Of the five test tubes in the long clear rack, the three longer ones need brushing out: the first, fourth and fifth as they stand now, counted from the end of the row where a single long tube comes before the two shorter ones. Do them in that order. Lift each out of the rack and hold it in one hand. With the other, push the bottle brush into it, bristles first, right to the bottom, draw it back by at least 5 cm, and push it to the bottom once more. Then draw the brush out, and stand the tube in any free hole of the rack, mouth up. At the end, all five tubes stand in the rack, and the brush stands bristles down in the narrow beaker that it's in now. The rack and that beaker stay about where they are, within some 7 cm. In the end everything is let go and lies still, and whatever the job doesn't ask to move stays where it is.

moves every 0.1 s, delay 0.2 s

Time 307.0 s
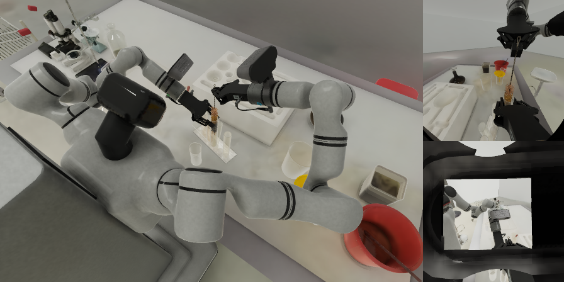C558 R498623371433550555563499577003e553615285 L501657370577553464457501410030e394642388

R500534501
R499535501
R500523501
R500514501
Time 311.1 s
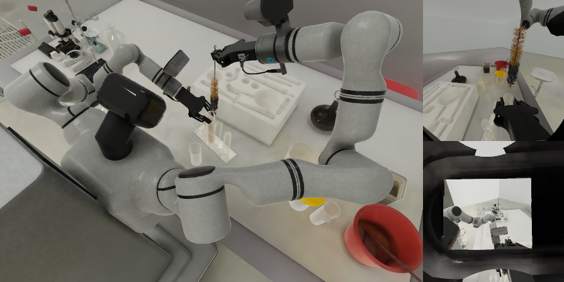C558 R498591371433550555564500577003e556590293 L497656374577552463457501410030e391641388

L474503528499498500490
L474502528
L474503527
L478504529
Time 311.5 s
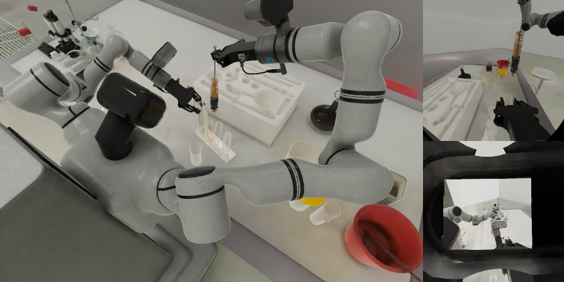C558 R498591371433550555564500577003e556590293 L487657386578551464458500409030e384639389

L481506531499498500490
L487505524
L501511520
L512517522
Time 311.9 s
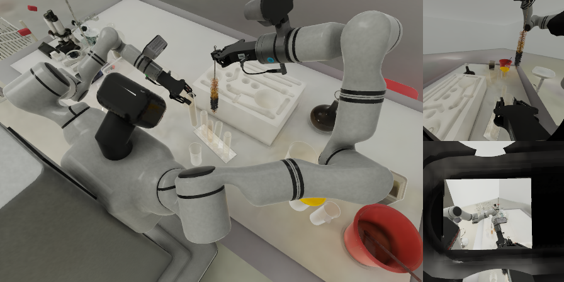C558 R498591371433550555564500577003e556590293 L479659399579550466460500408030e381636391

L513515518
L511518511
L510525508
L506530504
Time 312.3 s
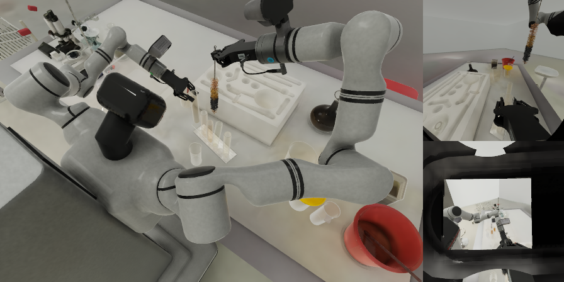C558 R498591371433550555564500577003e556590293 L483665406579550466460500408030e386635393

L503528500
L500530499
L500531499
L500528499
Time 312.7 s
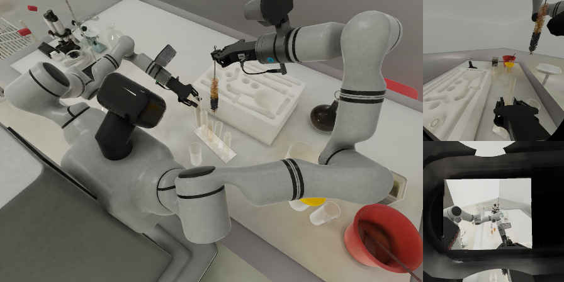C558 R498591371433550555564500577003e556590293 L485675407579550466460500408030e389637393

L500523498
L500512499500500500514
L500504499500500501513
L500501500500500501509
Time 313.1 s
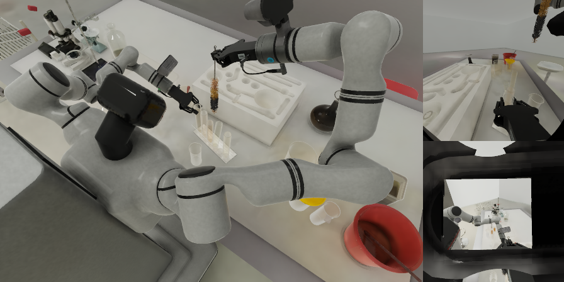C558 R498591371433550555564500577003e556590293 L485685407579550466460500408031e392639391

hold
L499502500
L499502500
hold
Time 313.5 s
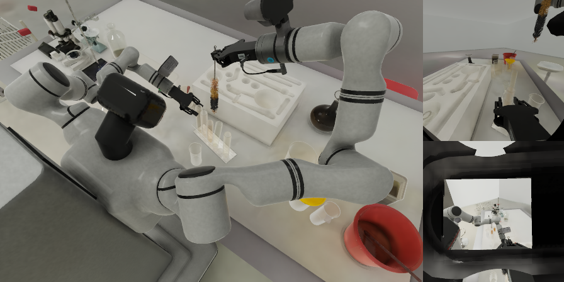C558 R498591371433550555564500577003e556590293 L485685407579550466460500408041e392639391

L498489500500500500505
L496476501500500500505
L498471489501501500507
L501473478501501500505
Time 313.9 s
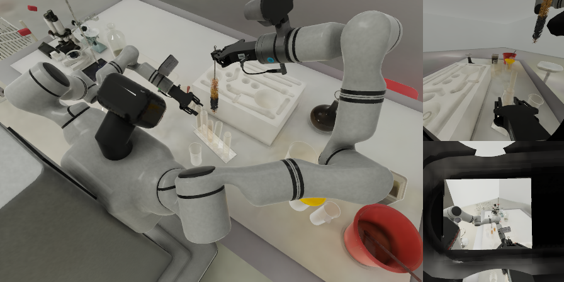C558 R498591371433550555564500577003e556590293 L485683406579551465460499408044e391639391

L504475466501502500506
L507475460
L508475460501502500505
L506478465
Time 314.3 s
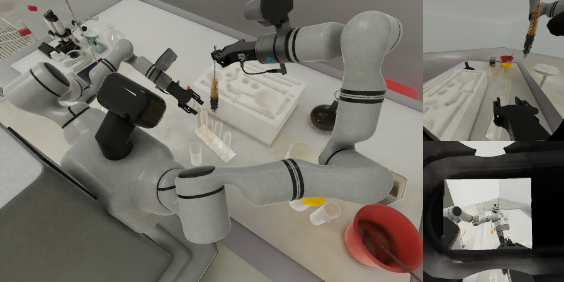C558 R498591371433550555564500577003e556590293 L486670396578551465459500409051e386640389

L503488481
L500498495
hold
hold
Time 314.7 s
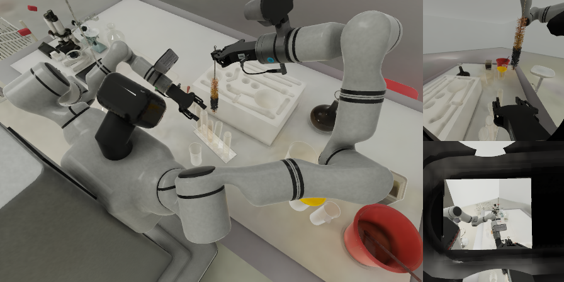C558 R498591371433550555564500577003e556590293 L488663384578552464457501410055e385641386

hold
L508507496
L516514493
L522519489
L526520488
L522516489
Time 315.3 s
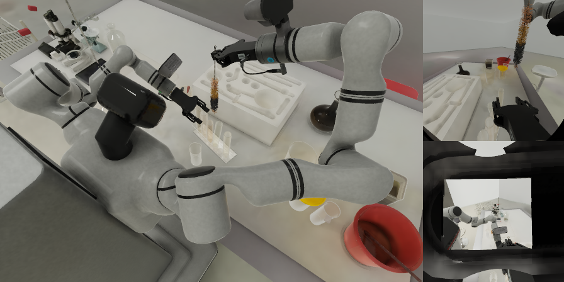C558 R498591371433550555564500577003e556590293 L492668383578552464458500409055e387643385

L523515489500501500494
L525519488500501500494
L523517488
L523517488
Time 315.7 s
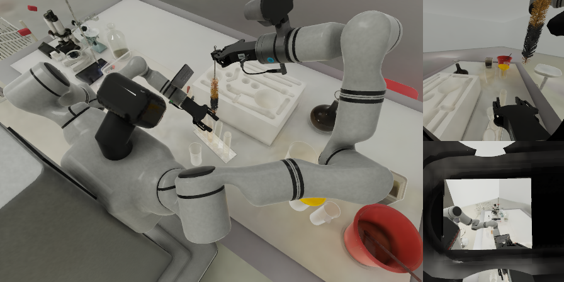C558 R498591371433550555564500577003e556590293 L502676379577552464458500409052e394646382

L526518487
L519512489
L514508492500500499495e505497505
L514509494501500499495e504496507
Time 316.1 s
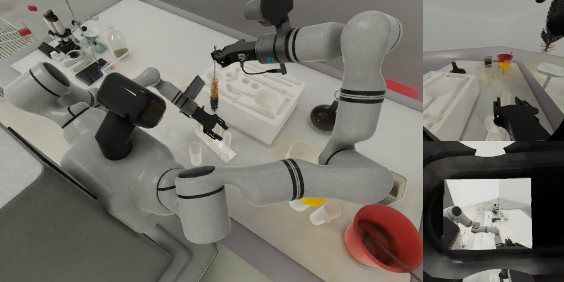C558 R498591371433550555564500577003e556590293 L511684374577552464457500410050e400648379

L508505498501500500471
L504500499500500500473
L501499499500501500483
L501499499500500500490
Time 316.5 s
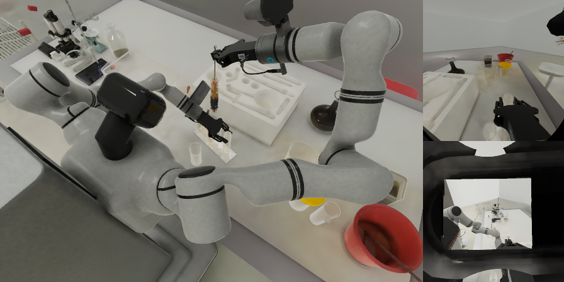C558 R498591371433550555564500577003e556590293 L515687373577552464457501410033e402647380

L500499499500500500490
L500499499500500500490
L499489500
L498479501
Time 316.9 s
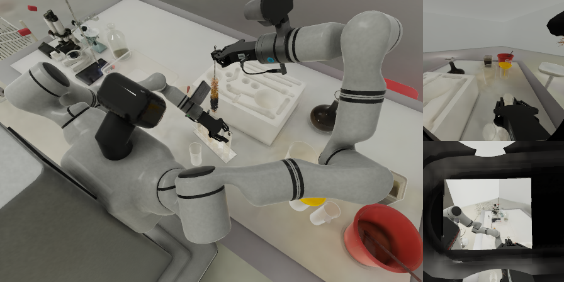C558 R498591371433550555564500577003e556590293 L515686372577552464457501410030e402647381

L499473502
L499472502
L499471501e497488516
L498471501e497487517
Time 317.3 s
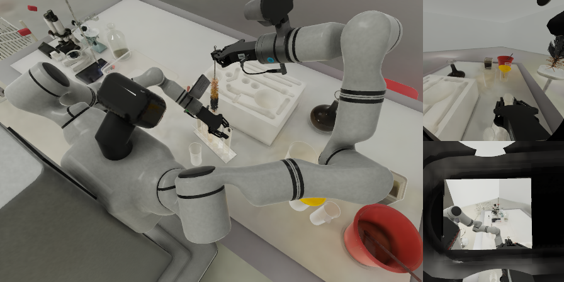C558 R498591371433550555564500577003e556590293 L515676372577552463458499409030e401645384

L486470498
L474470495
L468476495
L468479496501500502490
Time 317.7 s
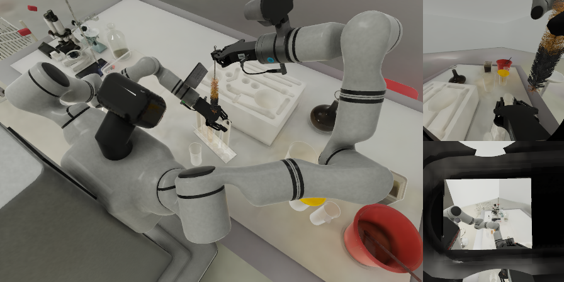C558 R498591371433550555564500577003e556590293 L511665371577552463457500410030e399641389

L481489498
L494497501
L499501501
hold
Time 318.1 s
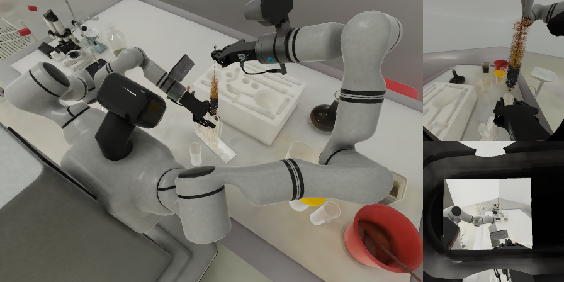C558 R498591371433550555564500577003e556590293 L502658369577553464457501410030e392639391

hold
R502510499
R503521498
R502529499
R501531501501500502498
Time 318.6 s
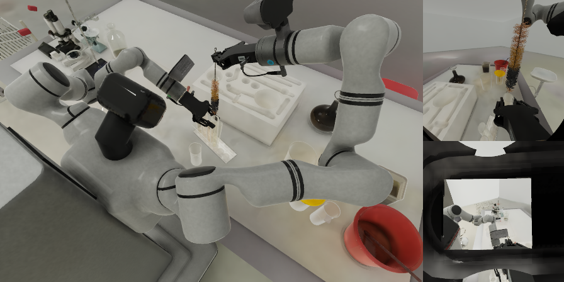C558 R499593371433550555563499577003e556592292 L502658369576553464457500410030e392639391

R500534501
R499536501
R499527501
R500527501
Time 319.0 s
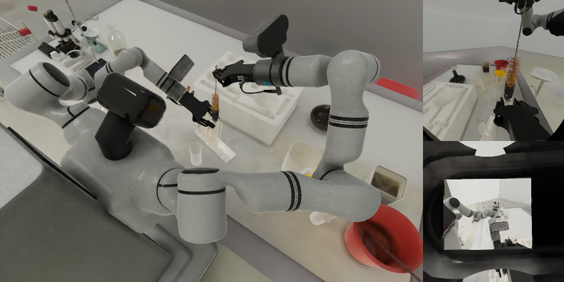C558 R499607371433549555563499577003e556603288 L502658369577553464457500410030e392639391

R499532501
R500535501
R499534501
R499535501
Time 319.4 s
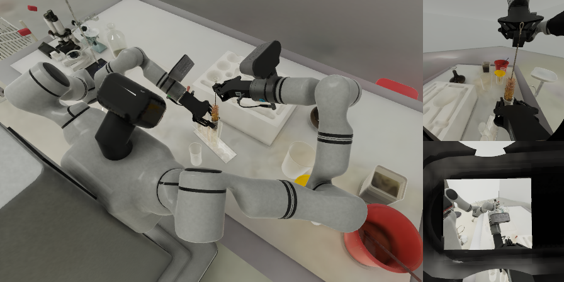C558 R499621371433549555563499578003e554614284 L502658370577553464457500410030e392639391

R499534501
R500534501
R500535501
R500522502
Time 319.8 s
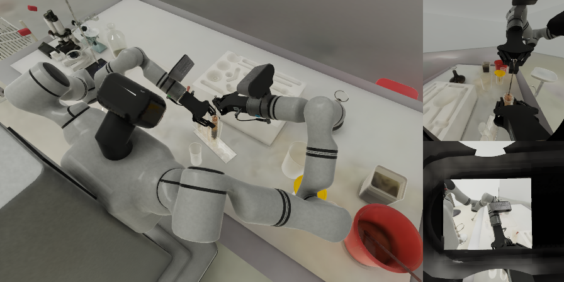C558 R499634371433549555563499578003e551621282 L502658370577553464457500410030e392639391

R500513502
R499512502
R500503501
R501492501
